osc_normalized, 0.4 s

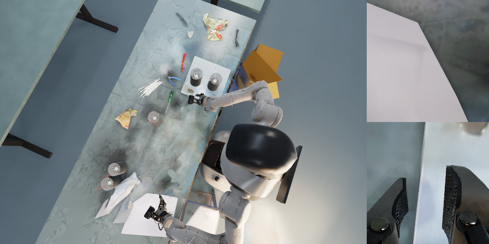R 389 -341 17, 52 -24 -82, 16 -92 37, 26. L 374 504 149, 75 -13 -65, -17 -98 0, 120. Camera 319 90 1424, 7 -14 -99, -92 -39 -1

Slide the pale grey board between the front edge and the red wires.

[0.001, -0.045, 0.001, -0.004, 0.002, 0.005, 0.57, 0.000, 0.000, 0.000, 0.000, 0.000, 0.000, -1.00]
